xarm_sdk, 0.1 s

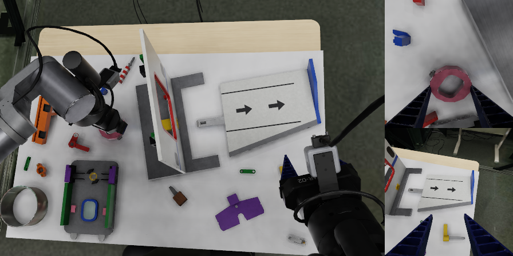R 245 -319 200, 72 19 -67, 26 -97 0, 56. L 340 124 19, 1 0 -100, -36 -93 0, 68. Camera 155 -203 856, 21 13 -97, 3 -99 -13
right.set_servo_cartesian([244.5, -318.6, 200.5, 180.0, -48.2, 15.1])
right.set_gripper_position(461)
left.set_servo_cartesian([339.6, 124.3, 18.9, -179.7, -0.7, -21.3])
left.set_gripper_position(557)

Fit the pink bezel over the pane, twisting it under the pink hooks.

right.set_servo_cartesian([244.6, -318.4, 200.7, 180.0, -48.2, 15.0])
right.set_gripper_position(465)
left.set_servo_cartesian([339.5, 124.3, 18.8, -179.7, -0.7, -21.3])
left.set_gripper_position(215)
